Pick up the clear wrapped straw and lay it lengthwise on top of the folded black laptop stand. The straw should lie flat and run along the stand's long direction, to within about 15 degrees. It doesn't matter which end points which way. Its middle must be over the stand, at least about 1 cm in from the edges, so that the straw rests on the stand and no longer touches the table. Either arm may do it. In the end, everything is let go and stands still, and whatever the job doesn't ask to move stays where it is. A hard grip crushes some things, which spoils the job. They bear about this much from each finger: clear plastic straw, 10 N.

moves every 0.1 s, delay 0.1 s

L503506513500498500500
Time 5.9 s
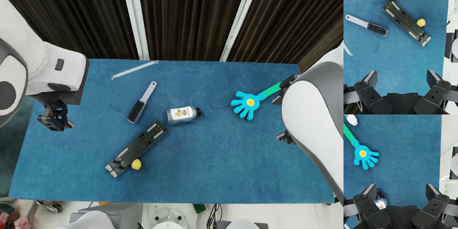C570 R569619288499600500493499400085e560536170 L443617295498600501493500400085e436535177

L505512525500496499500
L507519537499494499500
L510525544498492499500
L511528549496492499500
L513529550496491499500
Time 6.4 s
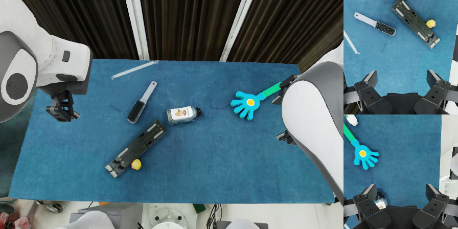C570 R569619288499600500493499400085e560536170 L444622305498600504499504400085e437532186

L514528551496491499500
L514527551496491499500
L511521539497493498500
L510520538497493498500
L510520540498493498500
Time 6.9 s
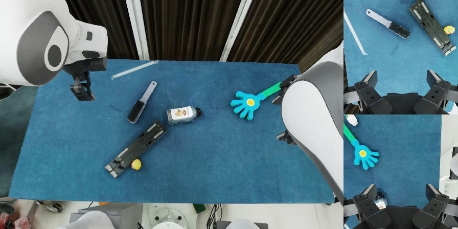C570 R569619288499600500493499400085e560536170 L447629320498600502507502400085e439527206

L511522544498492498500
L510519536498494498500
L511522538498493498500
L511523540498493499500
L512524545499492499500
